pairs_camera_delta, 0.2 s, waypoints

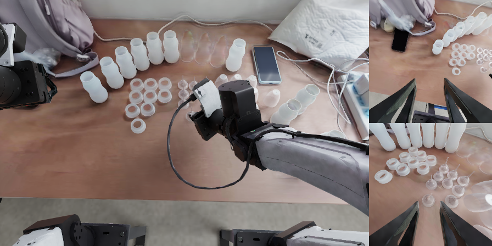R 37 -30 580, -48 -25 84, 77 -57 28, 40. L -289 -64 404, -9 -7 99, 98 -16 7, 52. Camera 564, -1 -43 -90

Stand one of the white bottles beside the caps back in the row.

R: position x=+38 y=-15 z=-42 rotation rx=+4.7 ry=+1.2 rz=+6.7 grip=+18 | L: position x=+0 y=+0 z=+0 rotation rx=+0.0 ry=+0.0 rz=+0.1 grip=+1
